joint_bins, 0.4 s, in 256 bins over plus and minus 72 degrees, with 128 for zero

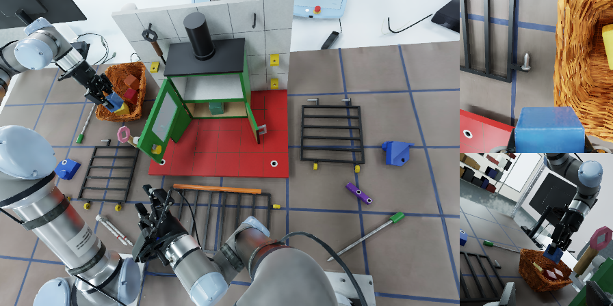R joints 141 -66 136 -244 -93 -35, 281 155 277, 67 73 -11, 65 -51 56, 64. L joints -70 -128 -61 -103 78 -75, 665 422 172, -29 -33 -90, 94 10 -34, 50. Camera 160 -198 895, 37 18 -91, 7 -98 -16

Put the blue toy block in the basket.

128 128 128 128 128 128 186 126 116 139 152 141 128 28
